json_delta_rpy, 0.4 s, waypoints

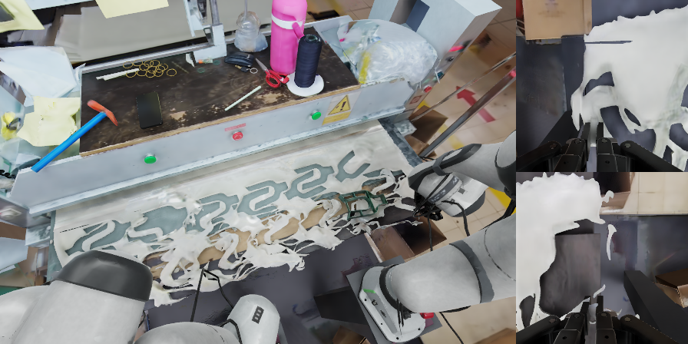R 203 -526 76, -1 -1 -100, -100 -1 1, 10. L 207 640 65, -1 -2 -100, 100 1 -2, 10. Camera 79 181 1010, 46 -15 -88, -31 -95 0

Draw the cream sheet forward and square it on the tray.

{"right": {"position": {"x": -9.6, "y": 7.7, "z": 0.0}, "rotation": {"roll": 0.3, "pitch": -0.1, "yaw": -0.1}, "grip": 0.00}, "left": {"position": {"x": -12.1, "y": 6.2, "z": 4.1}, "rotation": {"roll": 1.1, "pitch": -0.5, "yaw": -0.2}, "grip": 0.00}}
